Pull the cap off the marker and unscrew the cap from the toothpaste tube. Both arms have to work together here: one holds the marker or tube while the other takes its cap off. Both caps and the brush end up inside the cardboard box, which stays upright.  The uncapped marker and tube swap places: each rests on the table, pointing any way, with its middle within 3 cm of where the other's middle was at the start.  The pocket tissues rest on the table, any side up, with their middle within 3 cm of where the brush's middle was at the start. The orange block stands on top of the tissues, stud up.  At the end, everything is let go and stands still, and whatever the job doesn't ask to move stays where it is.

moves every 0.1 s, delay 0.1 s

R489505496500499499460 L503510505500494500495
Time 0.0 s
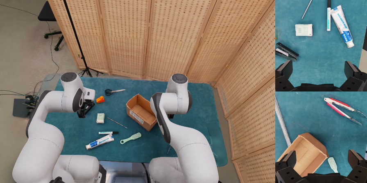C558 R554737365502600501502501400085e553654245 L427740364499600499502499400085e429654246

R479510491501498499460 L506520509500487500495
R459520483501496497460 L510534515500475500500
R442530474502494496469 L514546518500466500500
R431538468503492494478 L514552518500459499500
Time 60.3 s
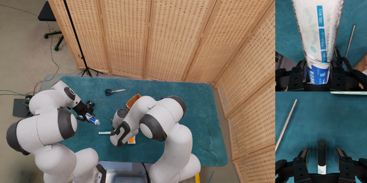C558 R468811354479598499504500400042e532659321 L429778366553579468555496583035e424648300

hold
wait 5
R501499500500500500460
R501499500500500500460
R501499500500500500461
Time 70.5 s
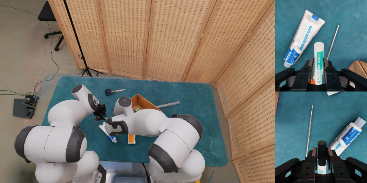C558 R472783364480598506469499405015e539648292 L451782371536593489530500595014e435646288

R504500499
R506500498
R509500497
R515500496
R520500494
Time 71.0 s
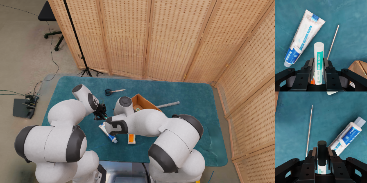C558 R472783364479598505469499405015e539648292 L451781371536593489530500595014e435646288

R527500492 L499501499
R533501491501499497490 L497502499
R543496492500496496490 L490504488502504501490
R552492494500493495490 L483506478502507501490
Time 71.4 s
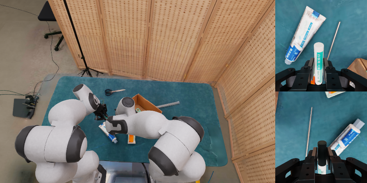C558 R474783363477597505470498405015e539648289 L453781370536592487531502595014e436646288

R565476509499482494490 L471512458503518502490
R569460524499472493490 L463518436504529502490
R565450541499464495490 L465526423502535502490
R560450545497459494490 L470528427502535501490
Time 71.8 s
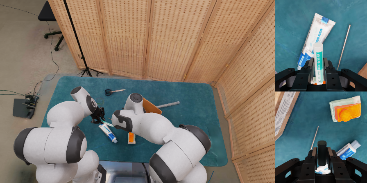C558 R490778365481598499488497401015e541647282 L447785361533593481545502589015e435646286

R556467545495457494490 L477530444503530500490
R555484544494457494490 L482532458503526499490
R551508539493460495490 L486534474504520499490
R547527536492463496490 L490536484503516499490
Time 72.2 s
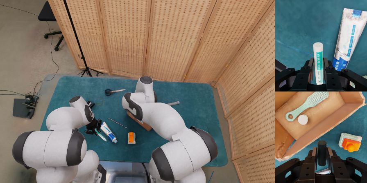C558 R508766378488599492529496404015e544647283 L440793345527592472568502573014e435646285

R537543527492469496490 L494535491502511499490
R529552519492474497490 L496533495502508499490
R516556509494483498490 L497529498502505499490
R507558502497490498490 L498525499502504499490
